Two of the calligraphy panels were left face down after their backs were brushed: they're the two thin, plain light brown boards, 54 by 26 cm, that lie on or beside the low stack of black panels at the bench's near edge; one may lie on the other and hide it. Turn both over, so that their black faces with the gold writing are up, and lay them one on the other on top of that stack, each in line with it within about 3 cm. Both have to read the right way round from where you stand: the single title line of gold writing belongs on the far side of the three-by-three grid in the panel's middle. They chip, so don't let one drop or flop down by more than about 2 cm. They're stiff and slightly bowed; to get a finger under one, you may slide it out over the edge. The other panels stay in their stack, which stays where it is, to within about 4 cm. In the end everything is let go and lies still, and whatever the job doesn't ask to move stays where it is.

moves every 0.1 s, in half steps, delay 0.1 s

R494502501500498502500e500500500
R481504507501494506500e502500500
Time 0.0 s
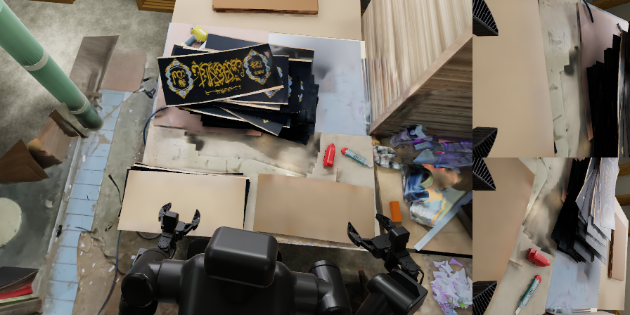C571 R618780293476558578596503528106e576758184 L453818308518561577597501476105e427743183

R460508514505488513500e504498499
R439510519507484519500e505496497
R422514518506480525500e505496497
R408510518509476531500e508496498
R398506514511476537500e509494496
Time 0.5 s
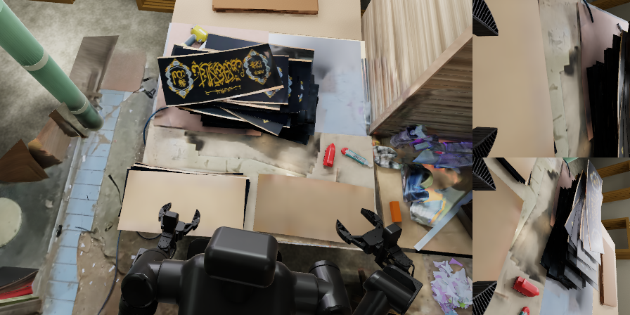C571 R601782297453545576588518543106e578757184 L453818308518561577597501476105e427743183

R393502509512476542500e509492496
R392496505512476549500e511492495
R395490498512480553500e511492495
R404484492511484555500e511490493
R419482488510488557500e511490493
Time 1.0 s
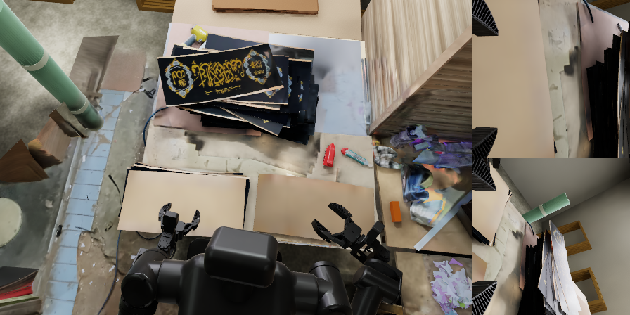C571 R575777298427507568563546563106e580755183 L453818308518561577597501476105e427743183

R437482486508492560500e513490495
R455488482505498563500e511490493
R473496482498506562500e510488491
R490510482493512559500e510486489
R506528480489516556500e510486491
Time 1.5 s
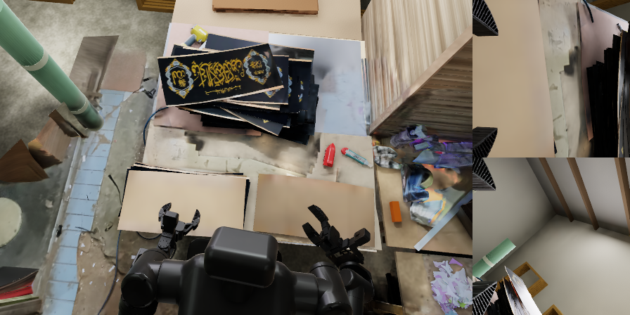C571 R566772295435467568535567566106e582753181 L453818308518561577597501476105e427743183

R519548477484520553500e510488491
R528568471479524548500e508486492
R532586464473526543500e508486490
R532600453470528538500e508486490
R532608445466528531500e508484490
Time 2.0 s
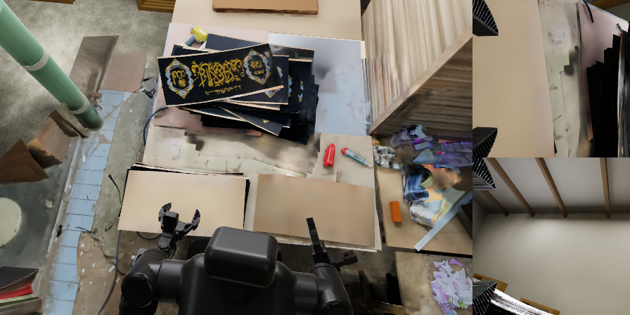C571 R575787289472457586512587548106e585750179 L453818308518561577597501476105e427743183

R527612434465526525500e508484490
R528612426464526521500e508486492
R522608419464522515500e506486492
R517598416465518510500e506488492
R518586420469516507500e506488492
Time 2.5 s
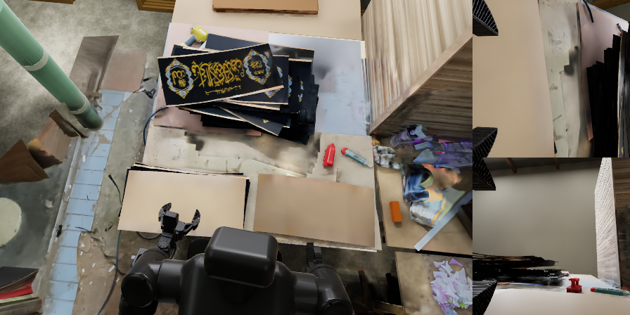C571 R585816269504486599502599514106e586746176 L453818308518561577597501476105e427743183

R513572425472514505500e505490495
R509556436478510503500e505492495
R505540452484506502500e503494497
R504522472490504500500e503496497
R501508487e502498500
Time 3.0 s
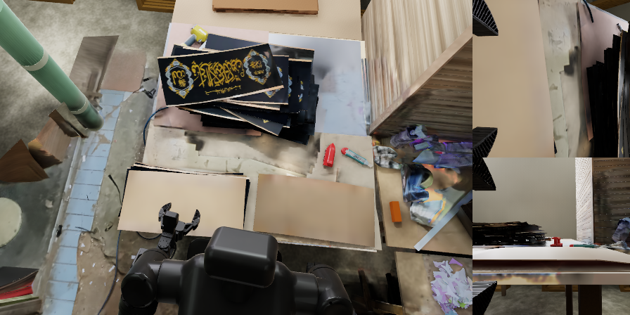C571 R587829256514503599500600497106e587744175 L453818308518561577597501476105e427743183

R499504496
hold
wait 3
R504518507 L496500484507504511491
R508534515498500500500 L493500471515508521491
R507550523496500501492 L491510447517514529475e442446491
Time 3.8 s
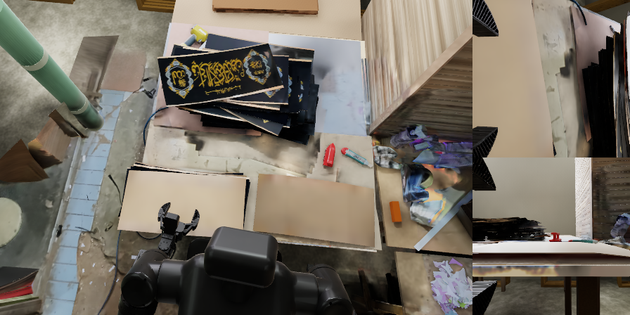C571 R588833256513504599500600496106e587747178 L452817307515556581596511474101e425740182

R508562527496500501492 L489510437521516536479e434446497
R509558537498500500491 L491510428524520540468
R507550548498500500494 L493512426524518540477
R505538556 L489514427524518542469
R505528563 L489512429524518542478e479484505
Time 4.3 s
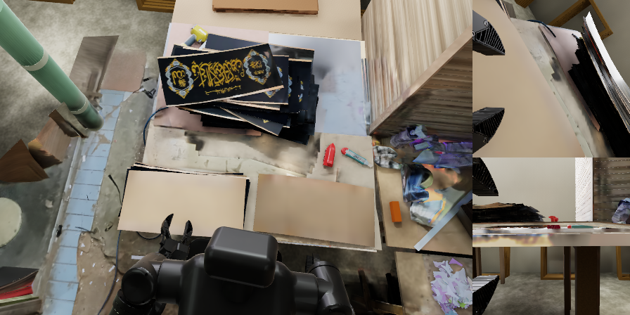C571 R591846266513508599500600492095e585757187 L448816292510539592579552469059e416730180

R504518561 L488514433525516543470e485494506
R504510559 L491514436525514543479
R502506553 L491520445523510544485
R502502551 L491524453523508546494
R501502547 L492526459523506546500
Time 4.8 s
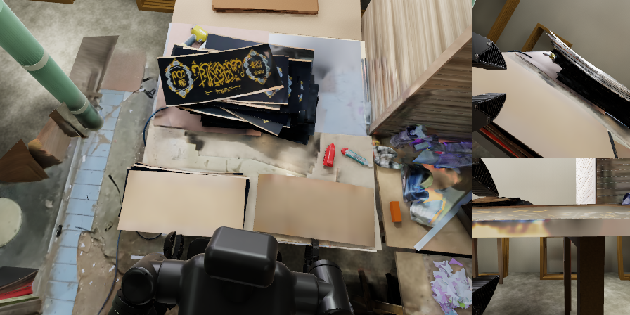C571 R592850280513508599499600492095e585762194 L445819277509519598546586479029e417732180

R501500549 L495528460522504548500
R502498543 L495526462521502546500
R500498535 L496526464520502542500e516542517
R500498518 L495524472517502535495e505538521
R500498508 L503520477513504530495
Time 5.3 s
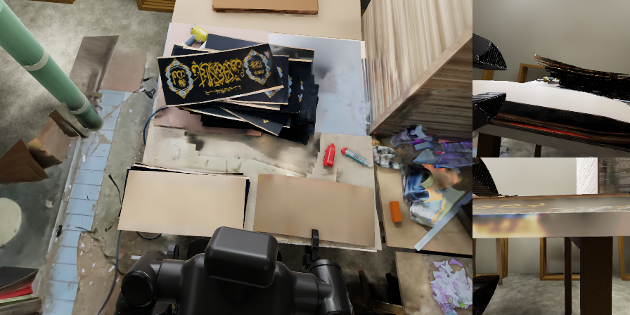C571 R593850289513507599499600493095e585764197 L443824267507502600507600497027e424739182

L501512487508502517500
L501506498
hold
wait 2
R500506500 L504508516
R500512500 L507516531498498500500
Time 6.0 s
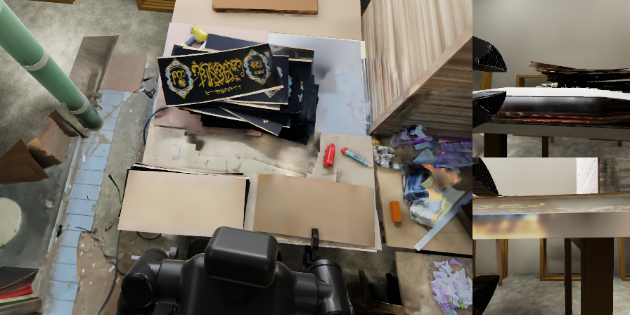C571 R593850289513507599499600493095e585764198 L443826267508500600500600500024e425744184

R498514500 L511520545
R496512501 L514520552e488530529
R498510499 L511516553500500498500e481528531
R498510499 L512510549
R498512499 L508502543
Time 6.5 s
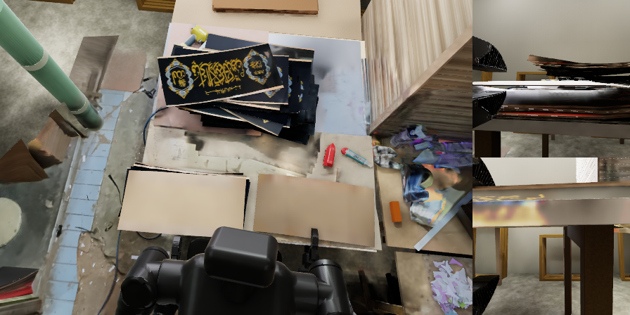C571 R593852289513506599499600494096e584766201 L445831279507501600500600499024e424750189

R497516497 L504498544
R497514486 L502498543
R496514476 L502498543e481512523
R494514466 L502496536e480512521
R494516458 L507496531
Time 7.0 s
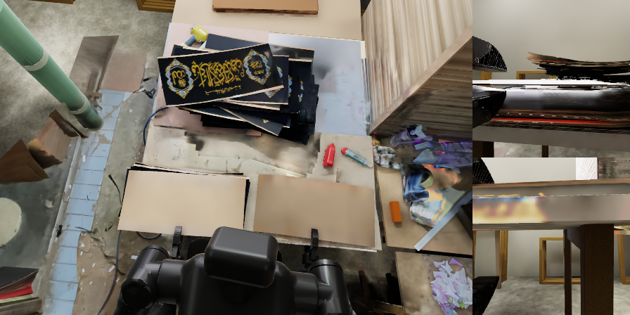C571 R593852288513505599500600495097e583767202 L446831289507501600500600499024e423753193

R494516456 L504500516500500500476
R494516456 L499500506500500500476
R493516454494500501500 L500502502500500500484
R493516454494500501500
R493516454494500501500 L501476504e481488498
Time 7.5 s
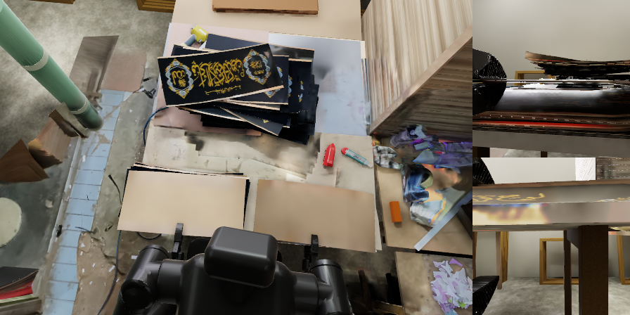C571 R592852282513504599500600496097e582766200 L446832291507501600500600499002e421753194

R493514452494500501500 L501456504e473476490
R491516453492500502500 L505436503
R491516455494500501500 L505430503504500499498
R492514459494500501500 L501432504
R493516463494500501500 L499442504
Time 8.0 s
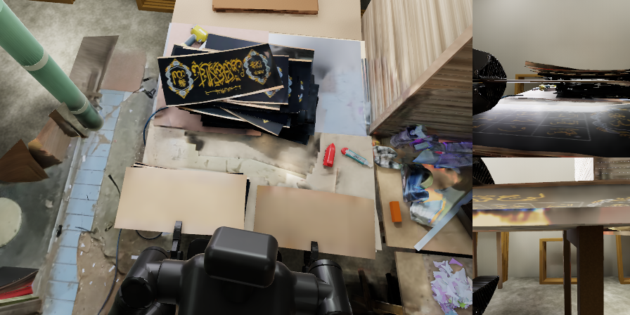C571 R592852275514504599499600496097e582765197 L447818292507500600500600500002e416747191

R495516472492498502500 L499466502
R495516479492498502500 L500486500
R496498482494500501500 L500496500
R496482482494500499500 L500494500
R499484486 L500494502
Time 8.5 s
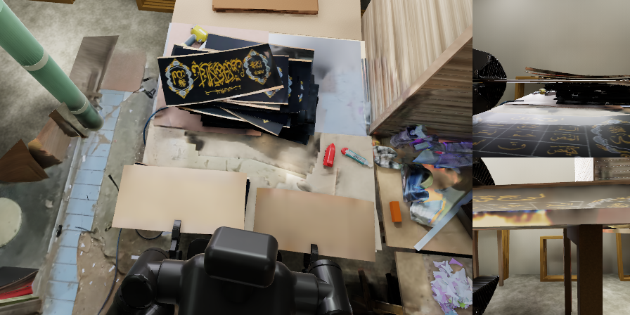C571 R591852272513506599499600494096e582764195 L446814292507500600500600500002e415744189

R503492495 L500496502
hold
hold
L500468510503502485498
L501440520505502468498
L503410530506502455498
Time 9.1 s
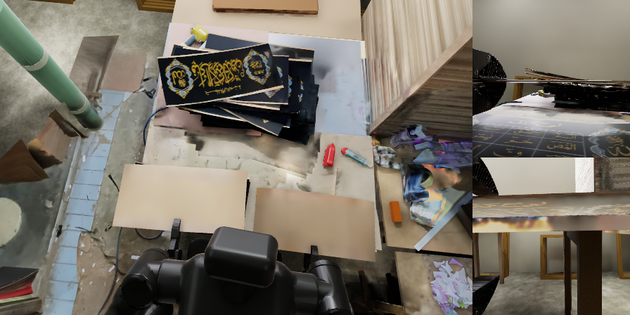C571 R591850271513507599499600493096e583762192 L447810294507499600508600501002e412742189

L504396534506504445498
L504386536507506441498
L503386538506506439498
L505390538506506439498
L504396536504508439498
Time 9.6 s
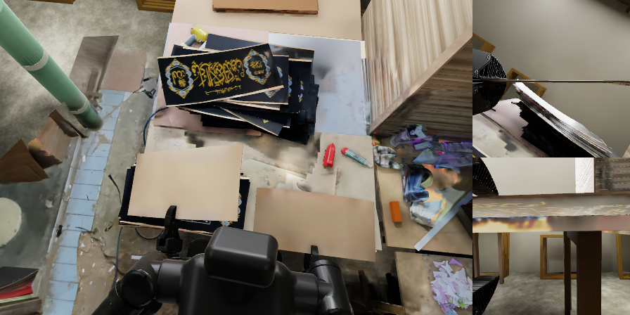C571 R591850271513507599499600493096e583762192 L448781304507489599562579504002e399731193

L503408532504510437498
L503416530504510439498
L504432524500512440498
L505442519500512438498
L503458514498512439498
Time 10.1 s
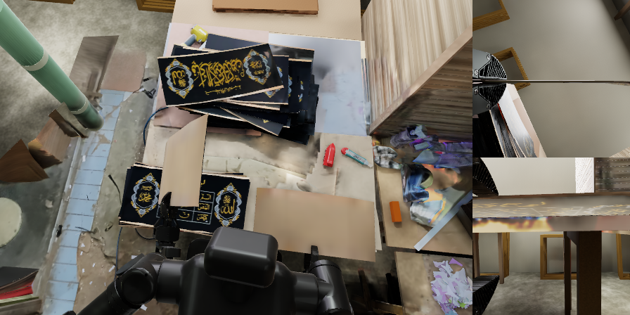C571 R591850271513507599499600493096e583762192 L448762311508484598593537498002e392727199

L503470512498512439498
L503492503496512439498
L501506498496512439498
L502526489494512440498
L503540485492514440498
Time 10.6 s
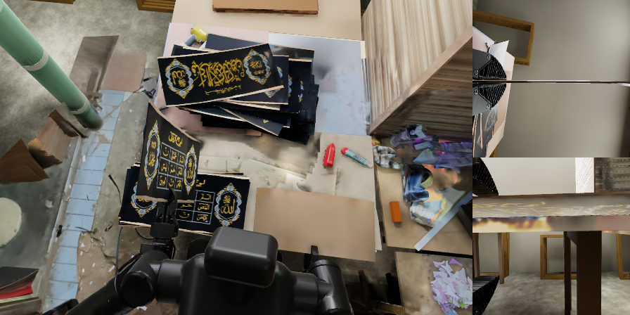C571 R591850271513507599499600493096e583762192 L448759312508483598596474488002e389733207

L503560477490512441498
L501570469488512441498e518544516
L501588461486510440498e521546520
L500598455486508440498
L504608450486510442498
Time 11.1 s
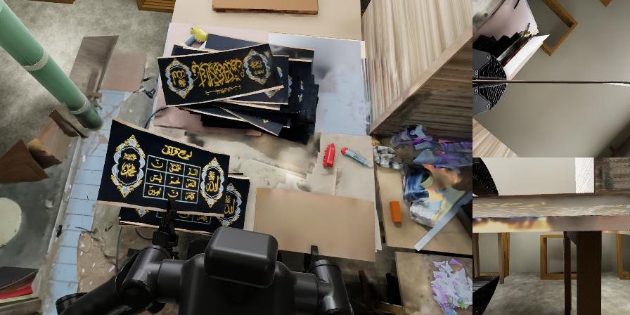C571 R591850271513507599499600493096e583762192 L446778304508490599565425487002e392742212

L508612447489510443498
L506626437486510442498e521504466
L500646422484506432498e528494438
L489656410482502424498e535498432
L474648409484496424498e538506444
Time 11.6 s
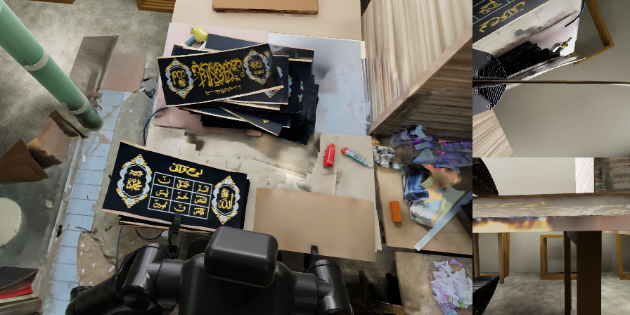C571 R591850271513507599499600493096e583762192 L449802295515497599537407491002e395747214

L466620428488492439498e534512463
L472590451491494463498
L489542480496498484498
L497508497
L499496502
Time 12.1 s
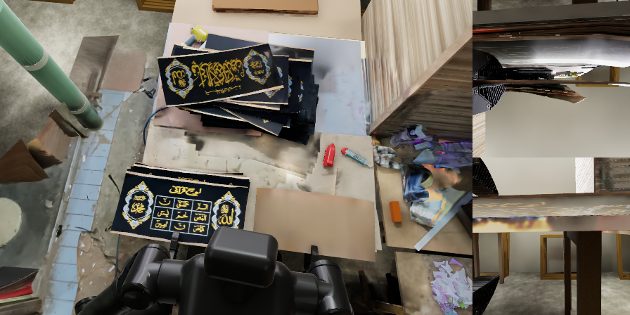C571 R591850271513507599499600493096e583762192 L445824282512501599500400501002e401750208

hold
hold
hold
hold
hold
hold
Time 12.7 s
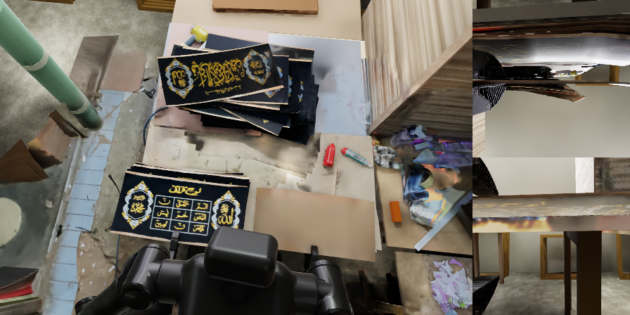C571 R591850271513507599499600493096e583761192 L445824282512501599500400501002e401750208

hold
R497482488502498501460 L502514500
R497464478506498501460 L502528500
R497458478506500499460 L501542498
R496460484506500499460 L503548497
R498468492506500501460 L503544497
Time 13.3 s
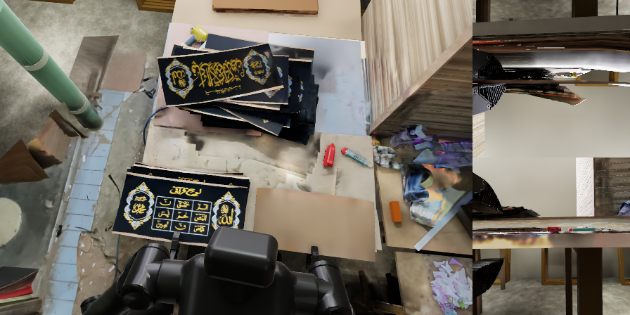C571 R590843267512503599499600497047e585758188 L445831282512500599500400500002e405754209

R500476500506500499465 L502536500
R501486506504500499479 L502526500
R502494510502500500491 L502520500
R501498514 L501514498
R500500518 L500510498
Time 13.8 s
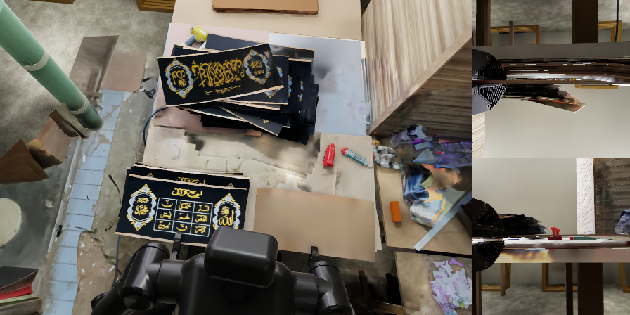C571 R590840268512501599500600499013e586756186 L445838282512500599500400500002e410758210

R501500514500500500487 L502506500500500500520
R500498508500500500487 L502502500500500500520
R501498504500500500493 L501502498498500500516
L501504496498500500506
L501504496
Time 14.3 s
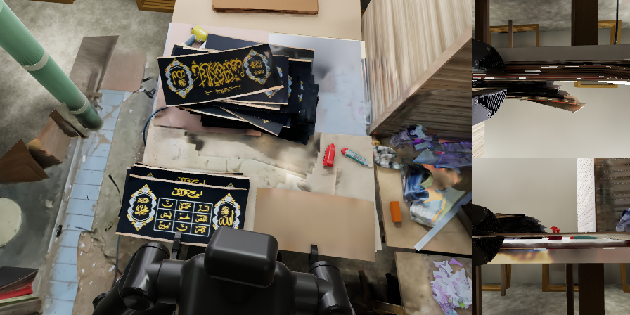C571 R591840269512501599500600499002e586756186 L446838283512500599500400500021e410759211

L499502496
hold
hold
R500496502 L497500480
R500492502 L495498462
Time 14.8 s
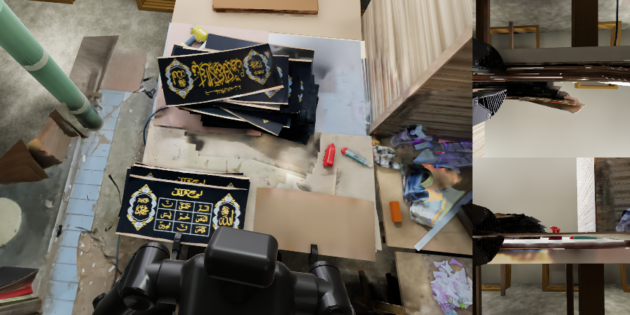C571 R591840269512501599500600499002e586756186 L445838282512500599500400500021e410759210

R500484502 L493500444
R500476502 L493500438e513488466
R501466504 L494492448e507484468
R501460504 L491484463
R501452504 L497480497
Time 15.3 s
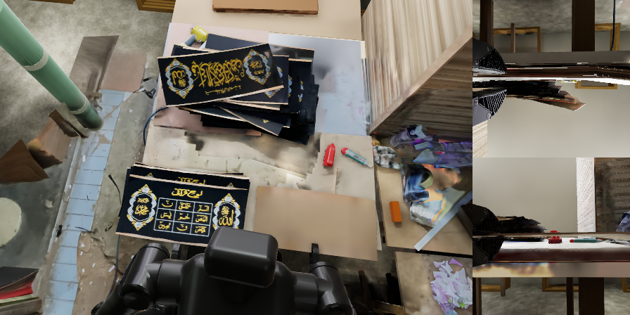C571 R591833270512501599500600499002e589751182 L444836268512501599500400501021e411756205

R501450504 L501482520
R499450504 L501488541
R499452502 L504496544
R499460502 L504496550
R500466502 L504494552
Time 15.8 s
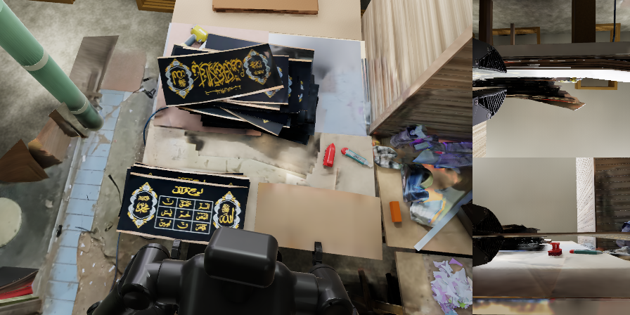C571 R591823271512501599499600499002e592744178 L445834275512502599500400502021e409755205

R500480502 L504496550
R500492502 L503496549
L503494538e505506503
L501494531e506504499
L499498515
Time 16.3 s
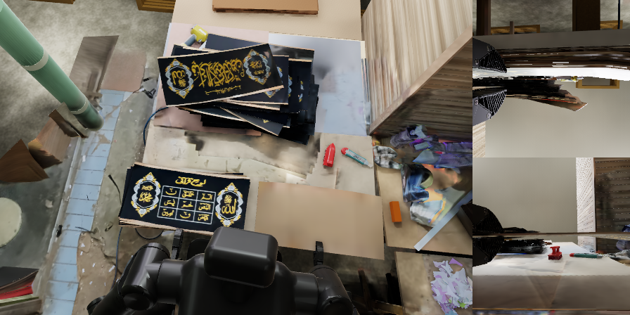C571 R591820271512501599499600499002e594741176 L446834285512501599500400501021e409756208

L497500507
L499500504
L499500504
L499500504
L499500504
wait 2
R489486521507494496498 L498486499
R479470542513488495498 L498472492500500502500
R470456563517480492498 L497450486502508508500
